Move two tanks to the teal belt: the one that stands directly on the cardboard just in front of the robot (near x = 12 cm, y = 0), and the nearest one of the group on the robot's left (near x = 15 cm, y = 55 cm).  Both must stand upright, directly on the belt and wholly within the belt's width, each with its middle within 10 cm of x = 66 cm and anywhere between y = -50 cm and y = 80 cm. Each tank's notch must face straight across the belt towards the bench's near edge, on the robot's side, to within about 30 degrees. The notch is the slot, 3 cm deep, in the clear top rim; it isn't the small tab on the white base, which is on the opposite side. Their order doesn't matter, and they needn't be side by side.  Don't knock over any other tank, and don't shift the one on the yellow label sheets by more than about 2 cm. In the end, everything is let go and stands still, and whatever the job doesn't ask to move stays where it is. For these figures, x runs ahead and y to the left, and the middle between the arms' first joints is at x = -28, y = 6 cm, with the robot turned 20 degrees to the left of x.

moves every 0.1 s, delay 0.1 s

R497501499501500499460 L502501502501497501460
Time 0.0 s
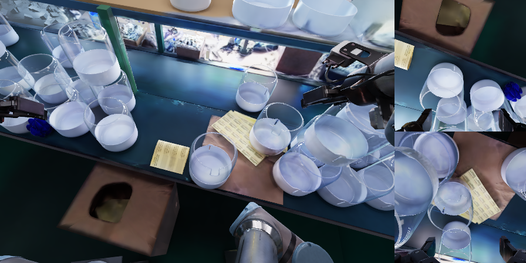C556 R585587330497588547400502491088 L402591313495589544401500489088

R494502497502501499460 L503502505501495501460
R486505493504501497460 L507504510503488503460
R478508490505502496490 L511506516504483505490
R468513485508503494468 L516510523505475507472
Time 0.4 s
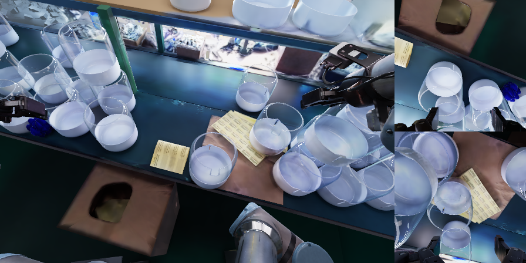C556 R584588329498588548400503491069 L402591314491589545401499484065

R459517481510503492483 L521513529506468510488
R451523477512503491500 L525516534506463512500
R445527475513504490500 L528519537506460513500
R443530474513503490500 L531521541506458515500
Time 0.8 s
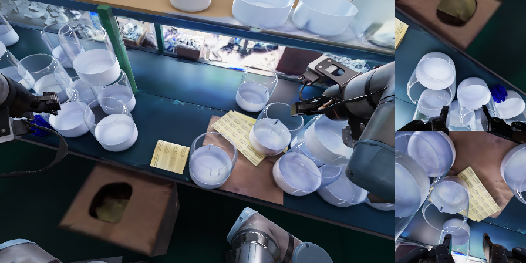C556 R575592325505584554401509494045 L407595321474586543409492460045

R444531474513503490500 L533522543505456516500
R446532475513503490500 L534525544503454517500
R449531475513503490500 L535528545502453518500
R450532476512502490500 L535531544500453519500
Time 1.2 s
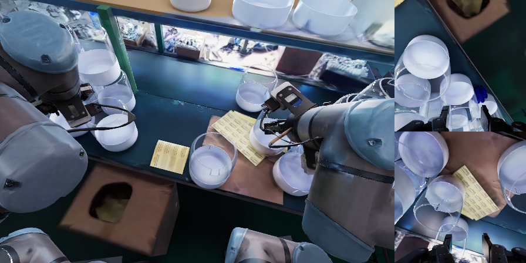C556 R561600319513577562402519498045 L414600330449580531431484430045

R451533477512502490500 L536533544498453519500
R451535477512502490500 L535536543496452518500
R450537477512501490500 L535538542494452517500
R453537477512501490500 L533539540492453516500
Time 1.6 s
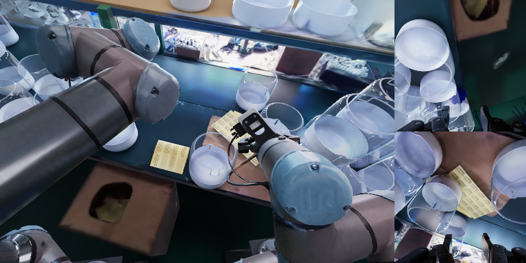C556 R550608313521570569404527502045 L422608341430571505467474409045

R456536478511501490500 L531539537490454515500
R462532481510500491500 L527536532490459512500
R468529484509500492500 L523532527490463510500
R476522488507500493500 L518526521492471507500
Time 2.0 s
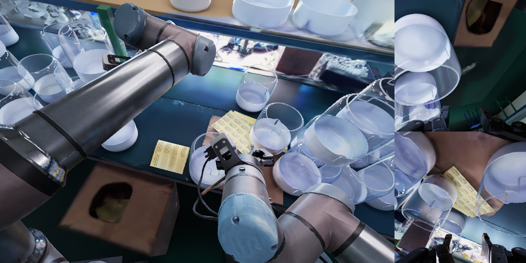C556 R538617308528560575407535506045 L431618351427561469510465407045

R482517491505500495500 L513520516494478505500
R488511494504500497500 L509513510496486504500
R493507497 L505508506498491502500
R496504498 L503505503499495501500
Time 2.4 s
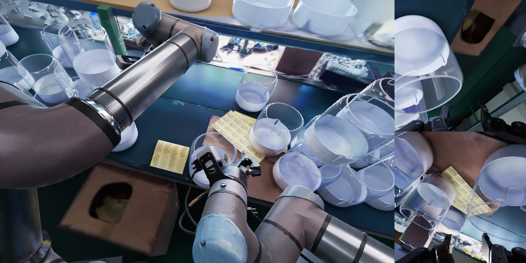C556 R534621306530556577408538507045 L434622354431556455526461412045

R498502499 L501503502
L501501501
hold
hold
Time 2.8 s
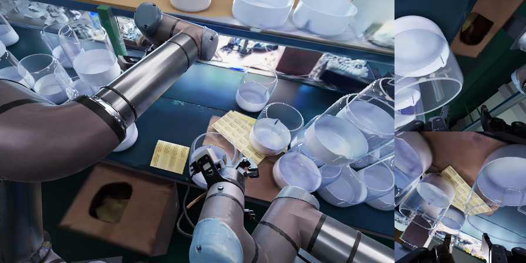C556 R533622306530555578408539508045 L434623355432555452529461413045

hold
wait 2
R503503503 L499502500500497500500
R505505505 L498504500500494500500
R510513512 L496510499500486500500
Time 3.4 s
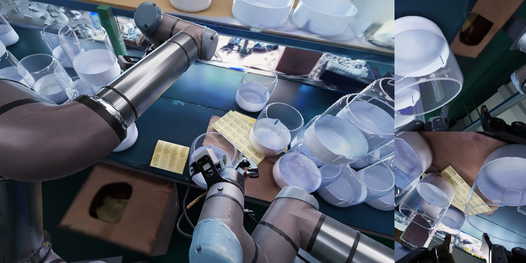C556 R534622306530555578408539508045 L434623355432556452530461413045

R514520518 L493516499500479500500
R517530528 L489527493500471500500
R520538535 L486537488500465500500
R519540537 L486542482500467500500
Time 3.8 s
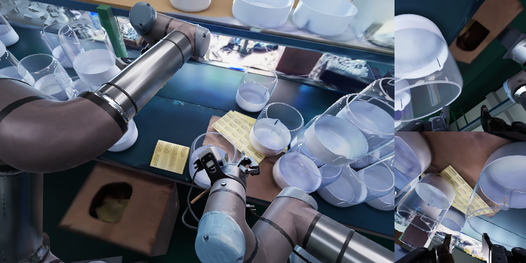C556 R536626310530555578408539508045 L432627354441556442543461419045

R519539536 L486543479500470500500
R515532530 L488538479499477500500
R512526524 L490531481499484500500
R509520518500500500460 L493524484499490500460
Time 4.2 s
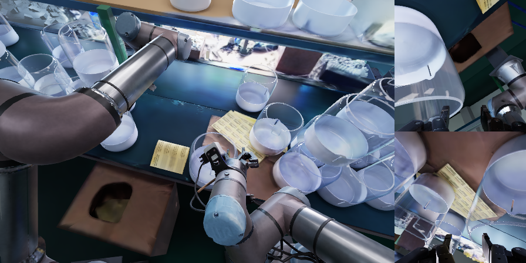C556 R541636318530555578408539508045 L429636350457556429562461432045

R507515514499500500460 L494517487500495500460
R504510510499500500460 L496510490500497500460
R503506506 L497505494
R501503504500500500466 L498502496500499500469
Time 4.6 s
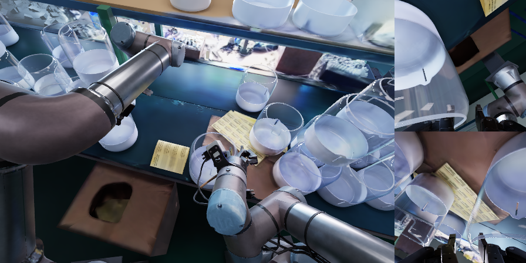C556 R542640322530556578408539508027 L428641347462555426567460437023

R501501502500500500480 L499500498501500500485
R500500501500500500492 L499499499501500500490
R500500500500500500492 L499499499501500500490
R500496500500500500492 L500495500500500500490
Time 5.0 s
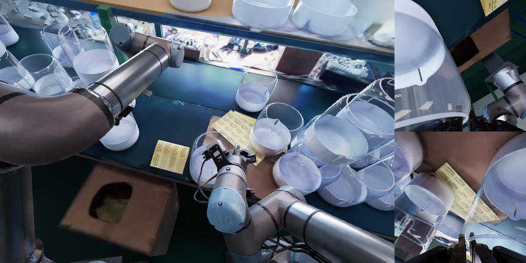C556 R543640323530556578408539508008 L428642346462555425567460437010

R500493500 L500492500
R500486500 L500485500
R499480501 L500480500
R499478501 L500478500
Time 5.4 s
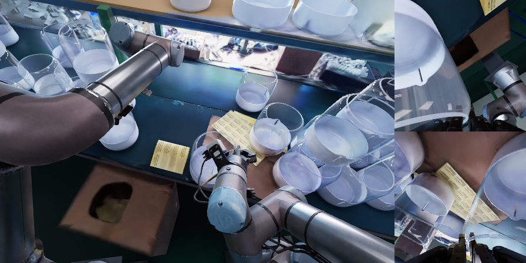C556 R543639322530556577408539508008 L428640346462555425567460437010

R499477501 L500478499
R500482501 L499482499
R500487500 L499488499
R500492500 L499492500
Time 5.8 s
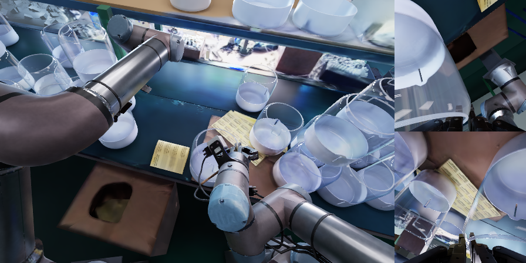C556 R543634323530556577408539508008 L428636346462555425567460437010

R500495500 L500495500
R500497501 L500496500
R499498501 L500497500
R499498501 L500498500
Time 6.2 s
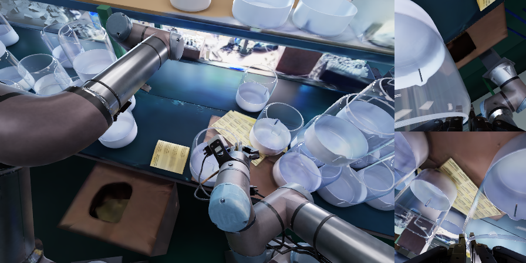C556 R543633323530556577408539508008 L427635346462555425567460437010

hold
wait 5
L498500498500504500490
L496500497500508500490
L492500494500518500490
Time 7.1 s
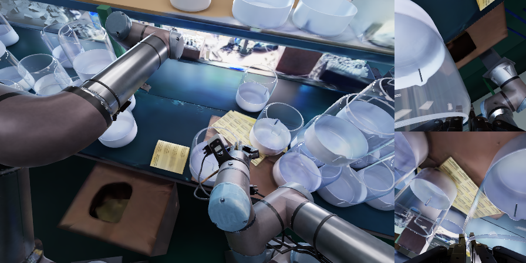C556 R543633323530555578408539508008 L427634346462555426566460437010

L488500492500527500490
L486500492500537500490
L485500493500545500490
R505500502 L487501497500551500490
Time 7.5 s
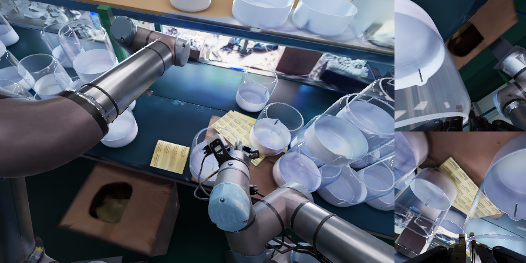C556 R543633323530556578408539508008 L425634344448555435552460424010

R509500504 L489501502500554501490
R518500511 L494501510500556501490
R525500517500501500492 L498500517500557501490
R532500532500502500492 L503500527500557501490
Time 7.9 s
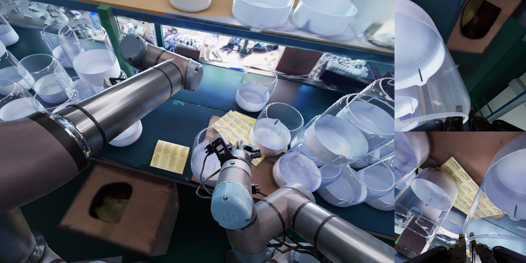C556 R545633324530556577408539508008 L422634345423556468509461409010

R536500544500503500492 L507500535500557501490
R534500558500504500492 L512500545500557501490
R531499569500504500492 L516499553500557501490
R524498577501504500492 L518499558500554501490
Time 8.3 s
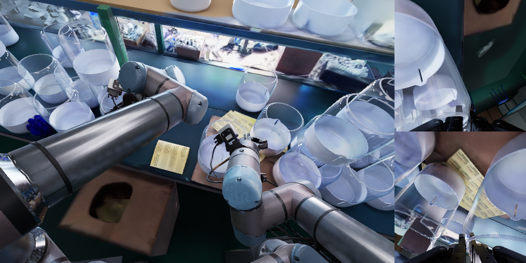C556 R553633335533556576409539510008 L423635354417556508466461415010

R518499582501504500492 L520498561500551501490
R511499585501503500492 L520497562501546501490
R506500587500503500492 L520497561501542501490
R501500587 L520497562501539501490
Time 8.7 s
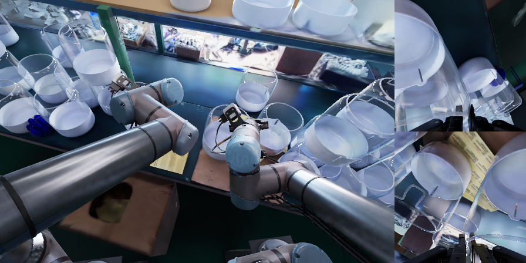C556 R557633352535556576409539513008 L428635368426556537436461433010

R497500588500503500492 L519497563501538501490
R494500587 L520499569501538501490
R492500587500503500492 L522499574501539501490
R491501587500503500492 L525499582501541501490
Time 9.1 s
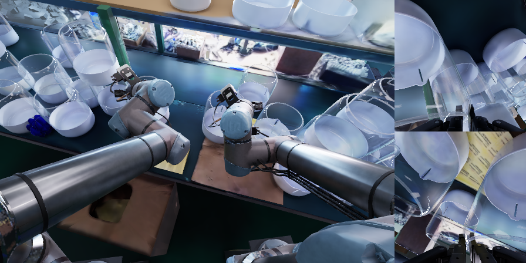C556 R556633376537556575409539515008 L434634386445557561417461461010

R490502587500503500492 L528499589501542501490
R489505586500503500492 L531499595501542501490
R488507586500503500492 L533499599502541501490
R488509586500503500492 L533501601502540501490
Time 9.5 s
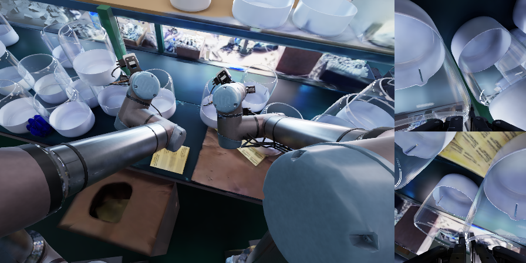C556 R554633394538556574410539517008 L440635404466557575409462487010

R488510586500503500492 L534503603502538501490
R489510585500503500492 L533506604502536501490
R490510584500503500492 L533508604501534501490
R493508579 L531509604501531500490
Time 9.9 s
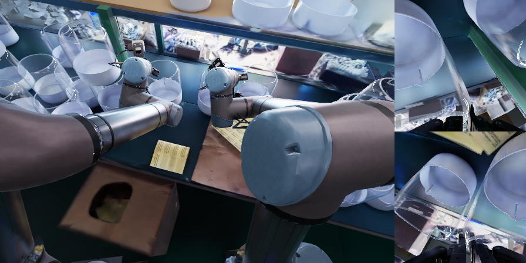C556 R551636417540556573410539520008 L449635432494556583410461520010

R494506574 L530510603501528500490
R497504564500502500492 L525510596500523500490
R499503556 L522509588500519500490
R500504544 L516509573500513500490
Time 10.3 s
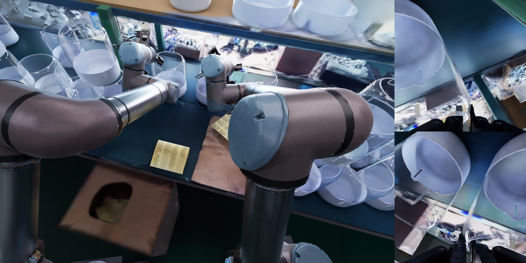C556 R550637434541556572410539521008 L456637456512555582417461539010

R501505534 L512510560500508500490
R501508523 L508512543500505500490
R501509514 L505513529
R501508508 L503511517
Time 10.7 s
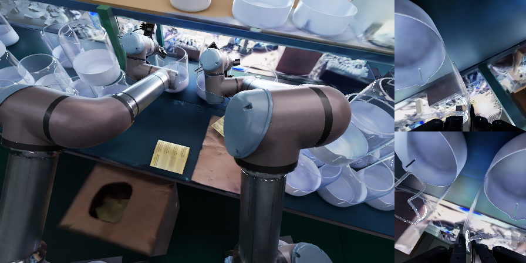C556 R550638441542556572411539522008 L459638469518555581419461544010

R500505505 L501509509
R500503503 L500507505
R500501502 L500505502
L500504501
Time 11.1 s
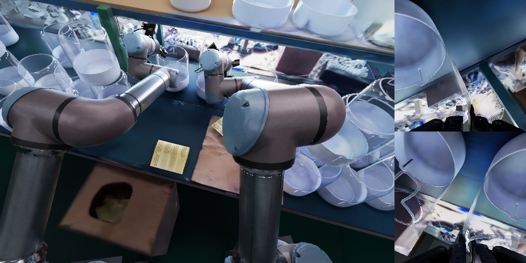C556 R550640443542556572411539522008 L459640472518555581420461545010

L500504501
L500503501
L500502501
L500501500
